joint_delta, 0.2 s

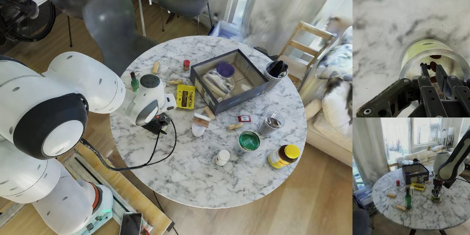R joints -3 9 7 -151 -3 159 -3, 428 31 38, 0 0 -100, -16 99 0, 18. Camera 161 -306 933, 35 29 -89, 64 -77 0

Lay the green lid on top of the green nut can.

R497457506497516460491499
